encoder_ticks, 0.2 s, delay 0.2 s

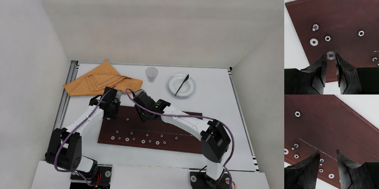R joints 53 110 90 -40 12 18, 292 43 111, 44 27 -86, 53 -85 1, 31. L joints -15 85 55 -35 -1 -4, 301 221 74, 41 -9 -91, -20 -98 1, 19. Camera -102 37 995, 51 3 -86, 5 -100 0
2652,3301,3069,1595,2181,2249,31,1873,3017,2675,1654,2035,2007,19

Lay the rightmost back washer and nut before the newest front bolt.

2685,3470,3243,1590,2147,2188,32,1984,2887,2690,1501,2048,2028,6
